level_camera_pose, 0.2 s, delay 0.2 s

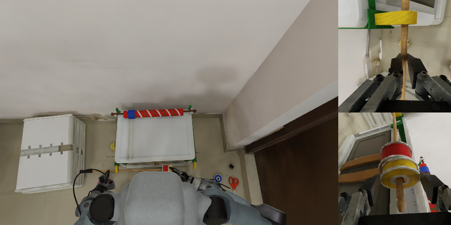R 30 1287 116, -88 12 46, -1 -97 22, 61. L -372 1293 103, 6 71 71, 3 71 -71, 10. Camera 1568, 1 93 37, 100 -2 0
R507822279412512546499403522061 L407823276506571571503571429010

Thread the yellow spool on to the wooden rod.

R506822279412512546499403522020 L407823276505571571503571429000
